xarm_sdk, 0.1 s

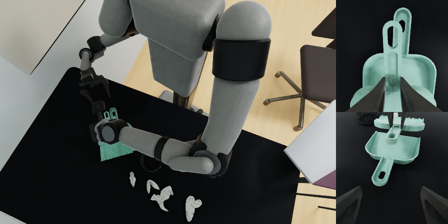R 240 -253 94, 45 75 -48, 86 -52 0, 73. L 323 -133 101, -23 -30 -92, -75 66 -3, 18. Base. Camera 363 185 868, -28 -18 -94, -55 84 0
right.set_servo_cartesian([239.8, -252.7, 93.6, -179.8, -61.6, 58.8])
right.set_gripper_position(694)
left.set_servo_cartesian([323.5, -132.5, 101.3, -178.3, -22.4, -131.9])
left.set_gripper_position(169)
base.move(0.0, 0.0, 0.0)

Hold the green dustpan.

right.set_gripper_position(707)
left.set_servo_cartesian([346.9, -118.3, 113.9, -178.1, -26.1, -129.5])
left.set_gripper_position(0)
